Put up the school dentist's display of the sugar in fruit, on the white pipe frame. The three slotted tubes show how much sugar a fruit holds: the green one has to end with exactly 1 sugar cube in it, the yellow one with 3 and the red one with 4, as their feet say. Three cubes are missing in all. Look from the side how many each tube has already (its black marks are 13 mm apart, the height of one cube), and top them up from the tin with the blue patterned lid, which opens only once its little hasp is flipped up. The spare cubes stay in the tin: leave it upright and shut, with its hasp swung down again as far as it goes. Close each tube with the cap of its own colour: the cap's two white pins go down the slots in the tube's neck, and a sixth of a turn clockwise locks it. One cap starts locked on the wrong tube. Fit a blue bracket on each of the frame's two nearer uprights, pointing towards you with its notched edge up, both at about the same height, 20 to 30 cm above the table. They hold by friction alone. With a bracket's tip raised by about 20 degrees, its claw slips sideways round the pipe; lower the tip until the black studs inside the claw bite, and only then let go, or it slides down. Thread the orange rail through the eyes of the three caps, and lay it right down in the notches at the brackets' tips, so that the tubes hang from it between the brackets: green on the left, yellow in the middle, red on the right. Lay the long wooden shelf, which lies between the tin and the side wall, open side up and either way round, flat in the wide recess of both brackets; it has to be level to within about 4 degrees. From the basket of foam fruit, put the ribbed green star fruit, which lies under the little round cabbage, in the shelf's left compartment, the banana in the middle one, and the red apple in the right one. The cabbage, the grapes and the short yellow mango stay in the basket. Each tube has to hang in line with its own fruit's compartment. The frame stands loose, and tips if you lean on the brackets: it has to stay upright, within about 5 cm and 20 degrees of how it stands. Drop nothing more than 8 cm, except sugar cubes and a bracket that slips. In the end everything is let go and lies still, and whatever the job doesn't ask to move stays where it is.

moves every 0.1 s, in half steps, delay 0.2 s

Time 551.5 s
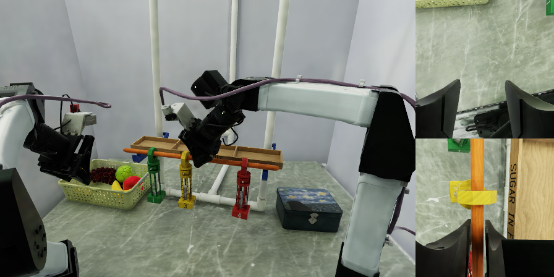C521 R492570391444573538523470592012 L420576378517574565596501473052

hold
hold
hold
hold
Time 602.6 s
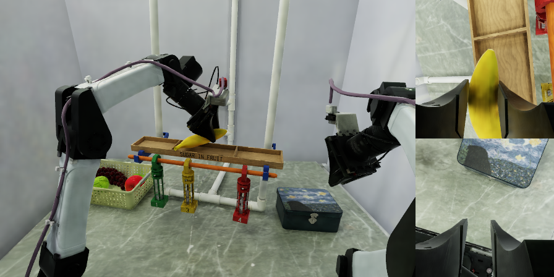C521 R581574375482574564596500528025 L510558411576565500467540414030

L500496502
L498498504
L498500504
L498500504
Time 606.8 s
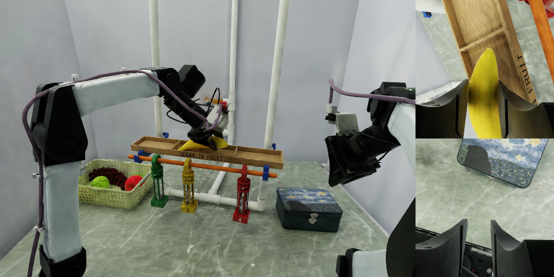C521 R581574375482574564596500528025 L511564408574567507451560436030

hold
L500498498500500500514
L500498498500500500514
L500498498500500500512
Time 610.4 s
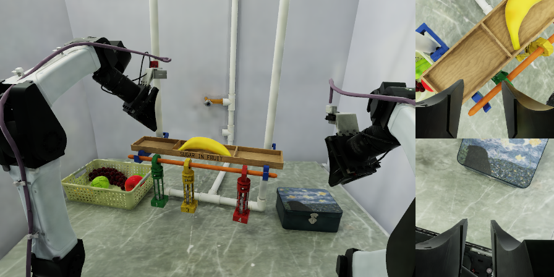C521 R581574375482574564596500528025 L458552415561569539560492420043

L446498511481456475500
L448500511481458475500
L449502515481458477500
L453506516481458477500
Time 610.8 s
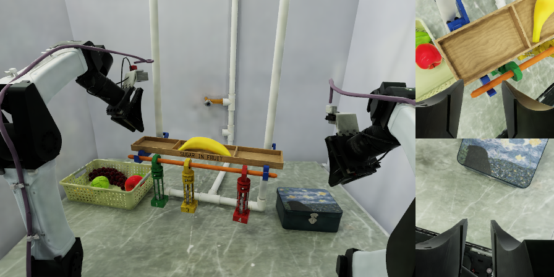C521 R581574375482574564596500528025 L447555415556570545577478440043

L455510518479458477500
L457518522477456477500
L457524528477456479500
L460534534475454479500
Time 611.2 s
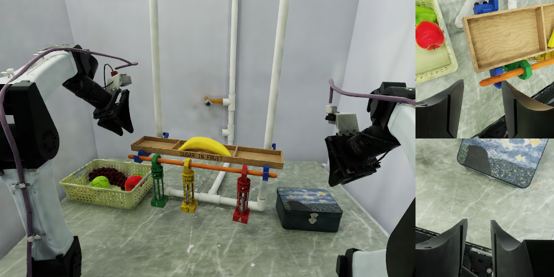C521 R581574375482574564596500528025 L438557416550571549586466462043

L458544540471454481500
L456552546471452483500
L458558550469452485500
L462564550469452487500
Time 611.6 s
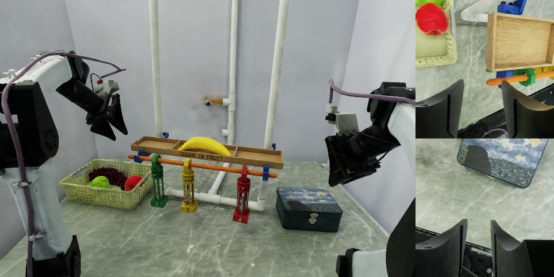C521 R581574375482574564596500528025 L433562419546574549588454487043

L465566552469452489500
L469574554469452489500
L473580555468452492500
L477586555468452492500
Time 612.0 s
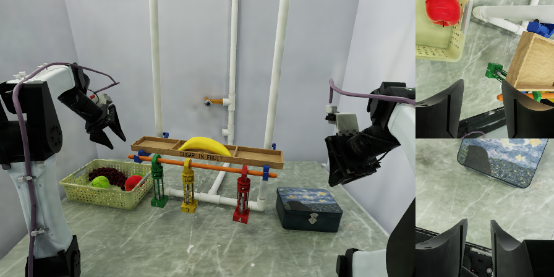C521 R581574375482574564596500528025 L429570423541579546586450511043

L481592555468450494500
L488596551468450494500
L492596548468450496500
L498570540478464499500
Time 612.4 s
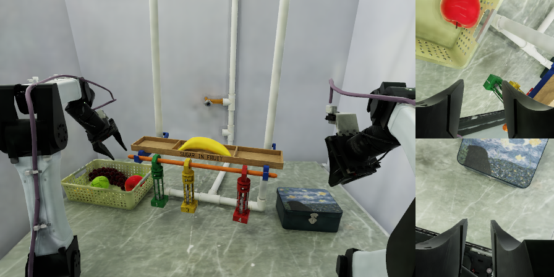C521 R581574375482574564596500528025 L426584428534586538577452542043

L504564536480466499500
L504558532484468499500
L503560530484470499500
L501552524486476501500
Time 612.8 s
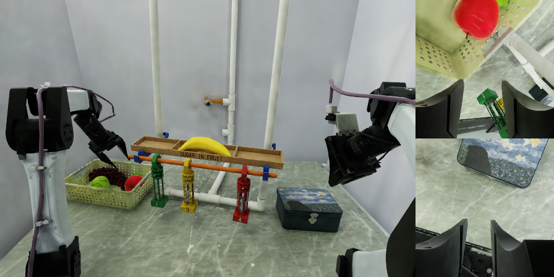C521 R581574375482574564596500528025 L427593432529590532567457560043

L501548522488478501500
L503540520490478500500
L503538518490478500500
L505540518490480500500
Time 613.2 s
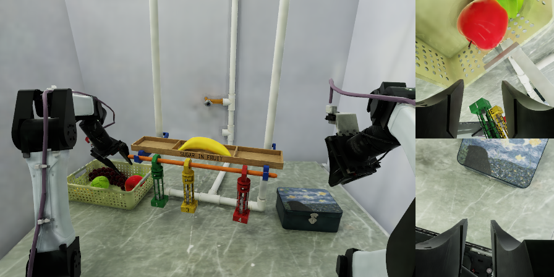C521 R581574375482574564596500528025 L427599433526592529560461570043

L503538516490482500500
L503536514492484500500
L503534514490482498500
L503534512490480498500
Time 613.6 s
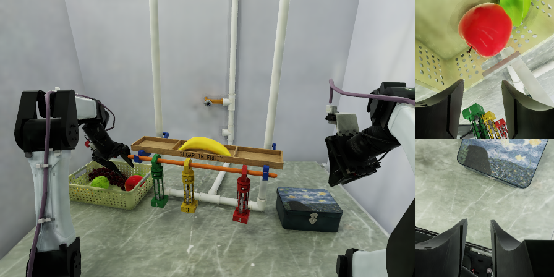C521 R581574375482574564596500528025 L428602435524593527554464576043

L503530512492482498500
L502526510494488500500
L500520510496492502500
L500518510
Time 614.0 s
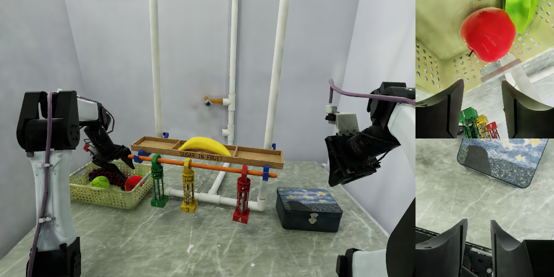C521 R581574375482574564596500528025 L428604435523594526548466581043

L500518510
L500518508
L500516508
L500508506
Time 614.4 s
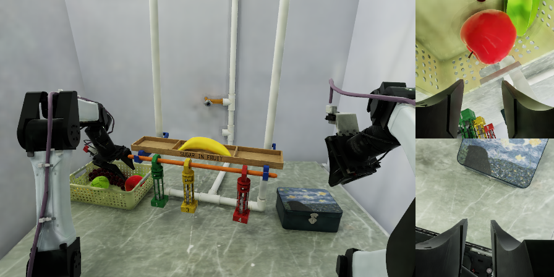C521 R581574375482574564596500528025 L428605435522594525546467583043

hold
hold
hold
hold
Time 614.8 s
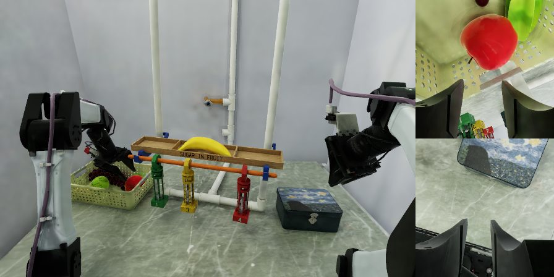C521 R581574375482574564596500528025 L428607436521595525546468583043

L500498500500502500540
L500498500502502500540
L500498502502502500534
L500500506502500500507
L500504510502500500505
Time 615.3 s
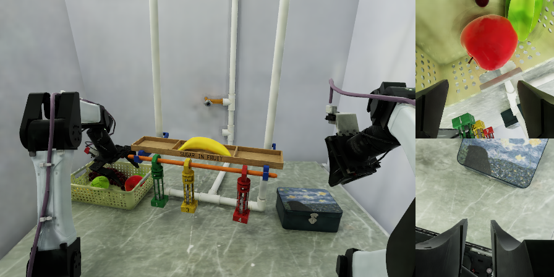C521 R581574375482574564596500528025 L428607436521595525546468583084

L501506514
L501508518
L503508522
L501500522
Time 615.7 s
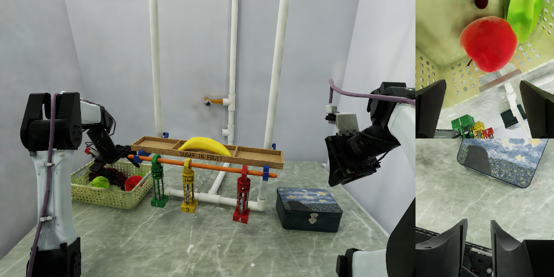C521 R581574375482574564596500528025 L428608437521595524546468583088

L501496524506500500500
L501496522508500500500
L501500522508500500500
L503504522506500500500
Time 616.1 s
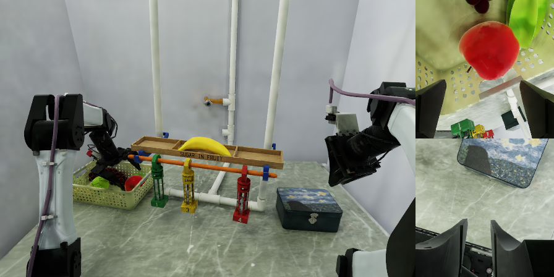C521 R581574375482574564596500528025 L429610438522595523546469583088

L503506518
L505508516
L505508516
L505508516
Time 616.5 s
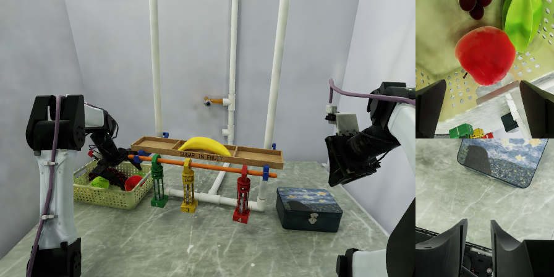C521 R581574375482574564596500528025 L429612439522595524547468583088

L505512514
L503510512
L502512510
L504516508
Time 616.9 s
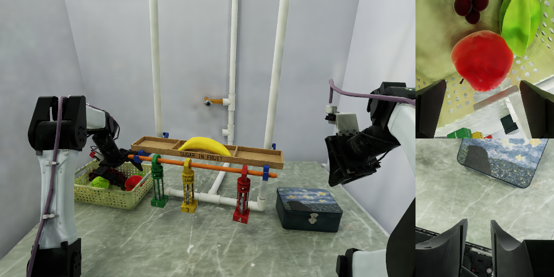C521 R581574375482574564596500528025 L430614441522594525547467582088

L504520506
L506524506
L504522502
L504522500
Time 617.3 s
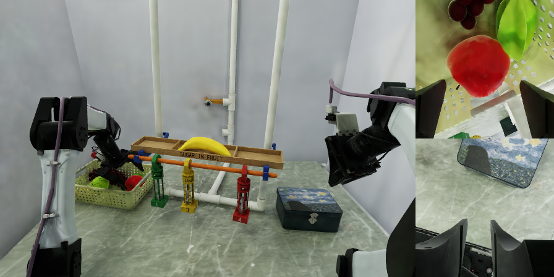C521 R581574375482574564596500528025 L430615442522594526547466582088

L504524500
L504524502
L506528502
L504524500
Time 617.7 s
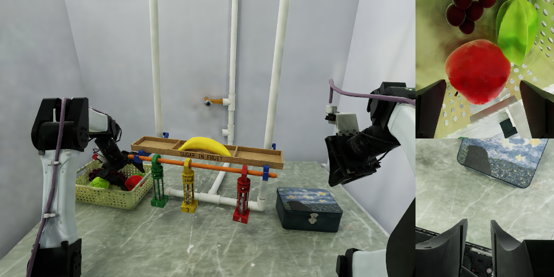C521 R581574375482574564596500528025 L431617443522594526547466582088

L504524498
L504522496496498500500
L502520496
L502516496
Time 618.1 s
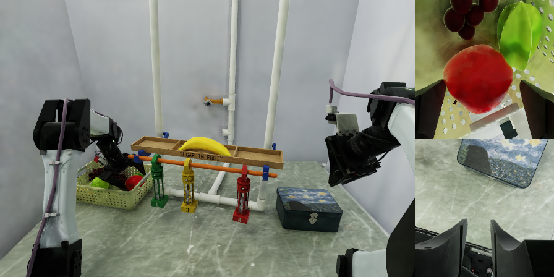C521 R581574375482574564596500528025 L432620443522594526547466582088

L502514494
L500510494
L500510494
L500508496
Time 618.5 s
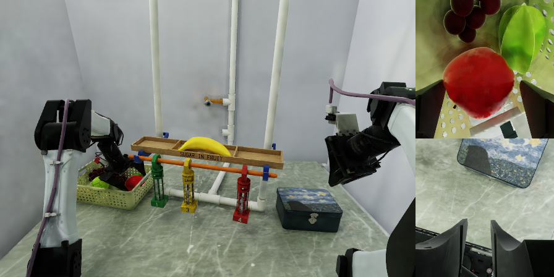C521 R581574375482574564596500528025 L432621443522594526547467582088

L500506496
L500504498
L500504498
hold
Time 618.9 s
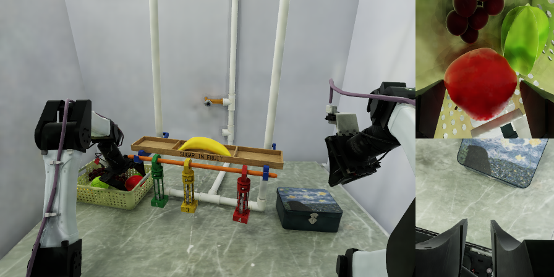C521 R581574375482574564596500528025 L432622443522594525546468583088

hold
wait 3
L500500500500500500494
L500500500500500500494
L500500500500500500488
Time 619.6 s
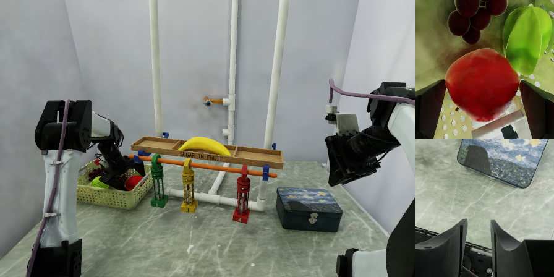C521 R581574375482574564596500528025 L432622443522594525546468583088

L500500500500500500488
L500498500500500500488
L500500500500500500488
L500498500500500500488
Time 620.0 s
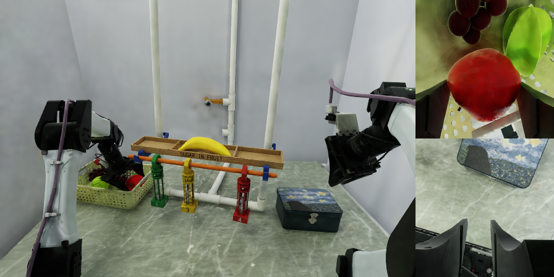C521 R581574375482574564596500528025 L432622443521594525546468583075

L500500500500500500488
L500498500500500500488
L500500500500500500494
L500500500500500500494
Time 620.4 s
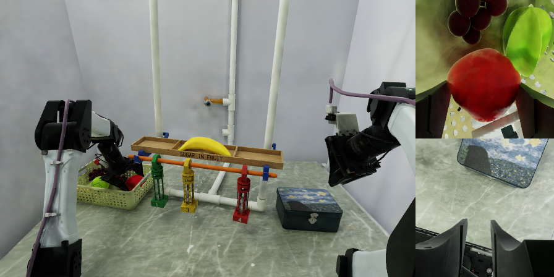C521 R581574375482574564596500528025 L432622443521594525546468583072

L500500500500500500494
L500498500500500500504
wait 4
L500498500
L502500498
L500494492498502500500
L495488488496502498500
L489466481
L481446475494502498500
L475422473
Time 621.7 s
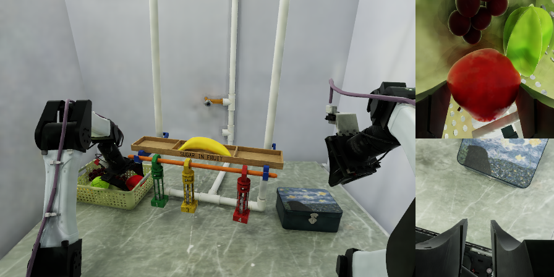C521 R581574375482574564596500528025 L432622442521595524546469583072

L469398478502506500500
L465384482512512501500
L465374484520520501500
L463356476530532503500
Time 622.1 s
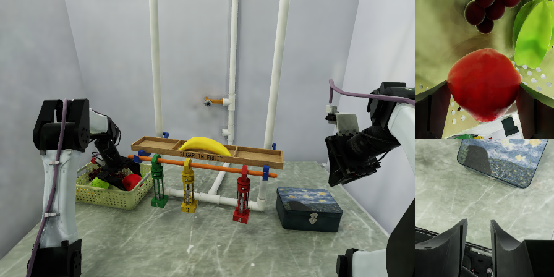C521 R581574375482574564596500528025 L428616439521596519547473584072

L462344470536540502500
L470330459540544504500
L482364469534534502500
L492360464534536502500
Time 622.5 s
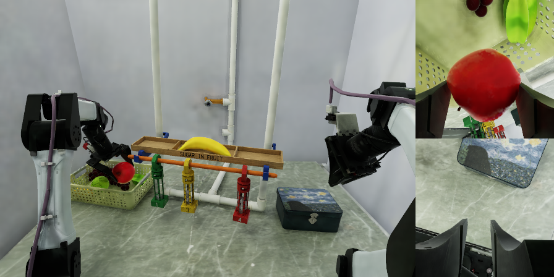C521 R581574375482574564596500528025 L422600437522594527557465574072

L506358462536536502500
L512340459540538504500
L532328456548538508500
L530362464540530506500
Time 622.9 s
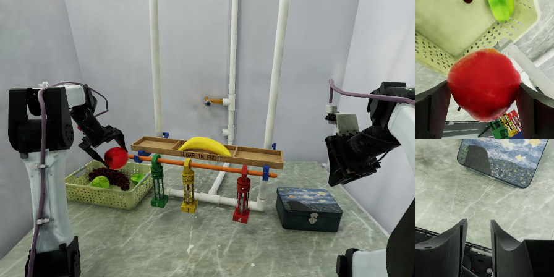C521 R581574375482574564596500528025 L421584433525590536568457560072

L544372464540532506500
L566384465538534506500
L590380466545538510500
L602382463547536510500
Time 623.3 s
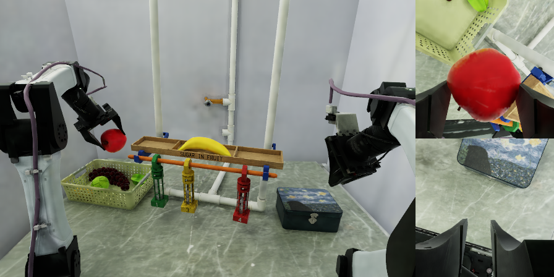C521 R581574375482574564596500528025 L424568429525584548576452544072

L596386465546532508500
L581402474544526508500
L548432492534518506500
L548444496532516508500
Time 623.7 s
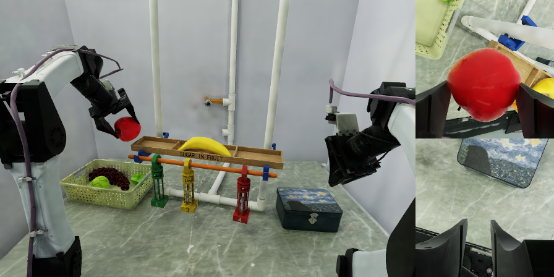C521 R581574375482574564596500528025 L439556424532578554583450524072

L556446493532516508500
L572438488537518510500
L557442487532516506500
L554444489534512504500
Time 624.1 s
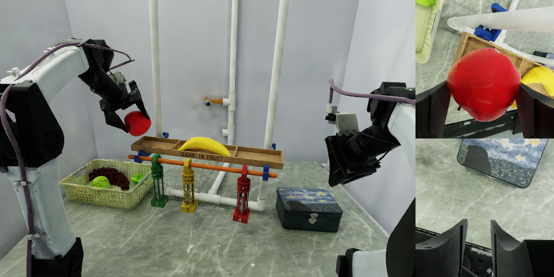C521 R581574375482574564596500528025 L451551421535573558587451508072

L556450491534512504500
L572450488536516506500
L560450491532514502500
L556448493532514502500
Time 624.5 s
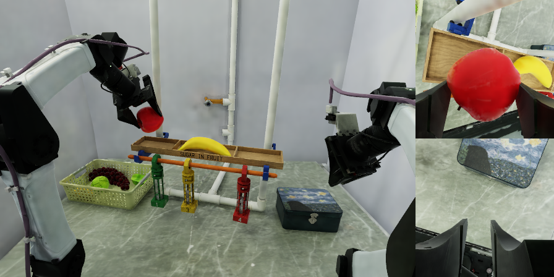C521 R581574375482574564596500528025 L462548418539569561589455495072

L556452493532514500500
L572454488536518502500
L562454489532516500500
L560452489534516500500
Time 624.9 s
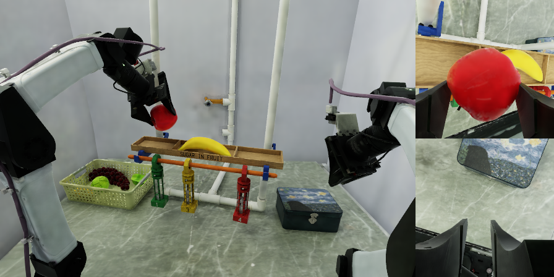C521 R581574375482574564596500528025 L473546415543565562589458482072

L558452493536516500500
L572452488538520500500
L558456491534516498500
L558456493534516498500
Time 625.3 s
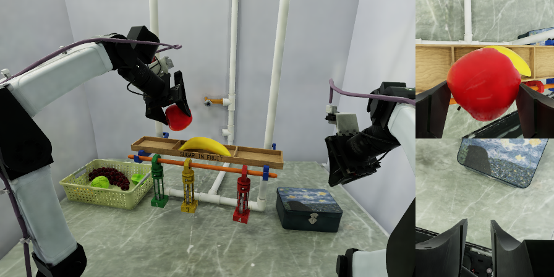C521 R581574375482574564596500528025 L484545411549561562587462469072

L560460497536518498500
L574462492538522498500
L560464495532518498500
L560468499532518498500
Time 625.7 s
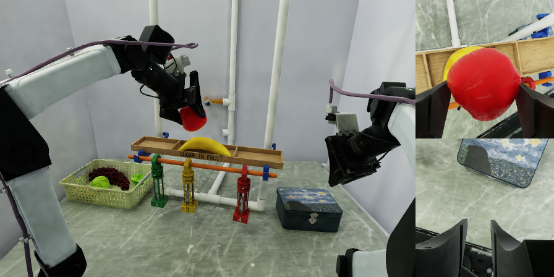C521 R581574375482574564596500528025 L495544407555556562583467456072

L566472505532518498500
L586480502534522500500
L572484502528518499500
L570488507528518501500
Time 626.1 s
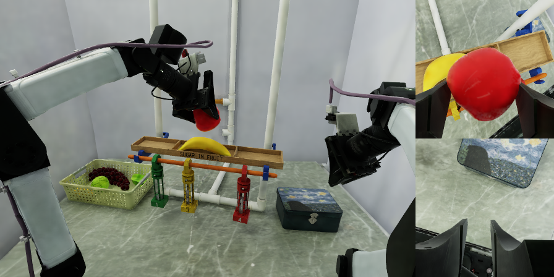C521 R581574375482574564596500528025 L505543404561551560578473444072

L571486511528518499500
L586484506532522498500
L574482504528520499500
L576480506530520497500
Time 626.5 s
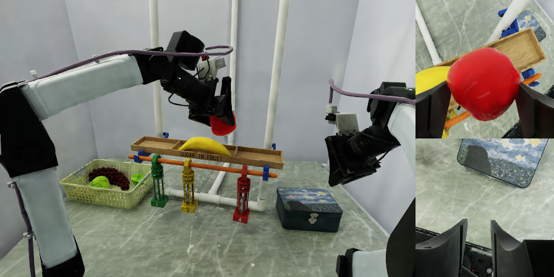C521 R581574375482574564596500528025 L516546402565550557573480434072

L577474510532520496500
L589472512534524494500
L576466508530520493500
L567464511532520490500
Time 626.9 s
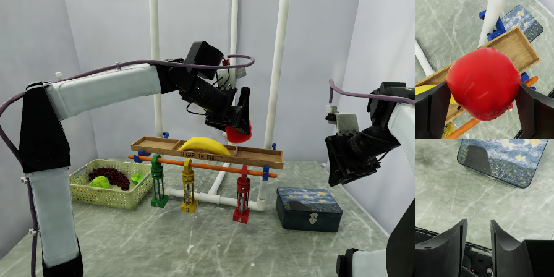C521 R581574375482574564596500528025 L527552401569550552565489425072

L557456511531520488500
L557452511531522486500
L547456510527518487500
L534466508519512487500
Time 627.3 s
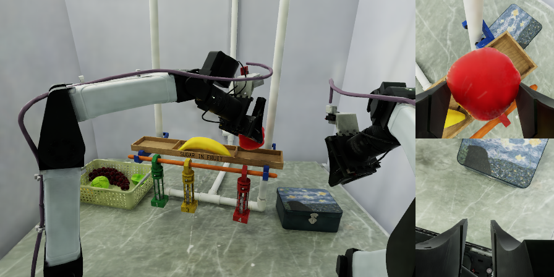C521 R581574375482574564596500528025 L534555401572548550559497419072

L524468505515508485500
L518476503513508485500
L516486501511506487500
L512480501509506488500
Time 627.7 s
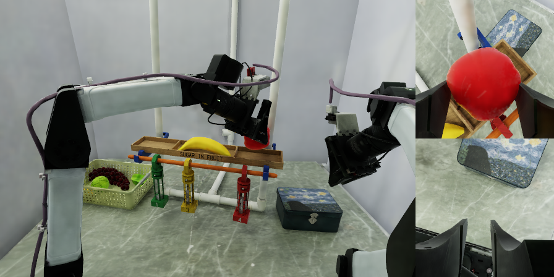C521 R581574375482574564596500528025 L537556402573546550557499418072

L510468500509506488500
L508464500509506488500
L506472498509506488500
L506476498509506490500
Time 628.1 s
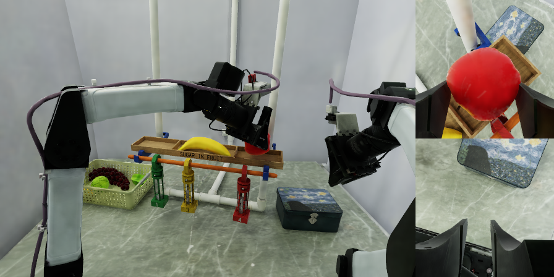C521 R581574375482574564596500528025 L538559402573547550556500417072

L506470498509506490500
L506454498509506486500
L508450500511506485500
L508450500511506485500
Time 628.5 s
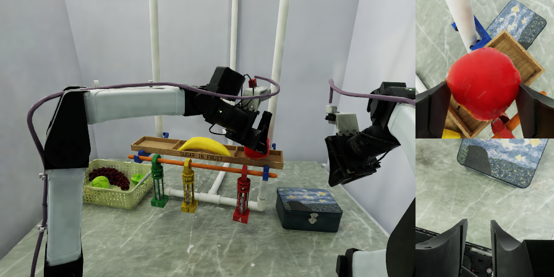C521 R581574375482574564596500528025 L537563402572549549556500417072

L506450500511504485500
L504452498509504486500
L502458498507504488500
L500470498506502492500
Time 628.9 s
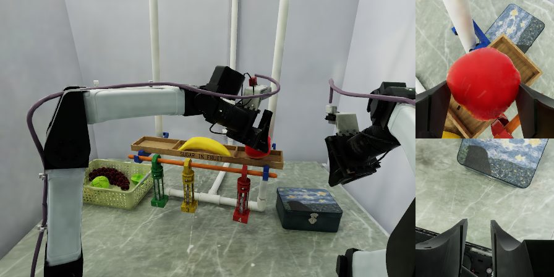C521 R581574375482574564596500528025 L538560402574545549555500417072

L500488500
L498506502
L498514502
L498516502
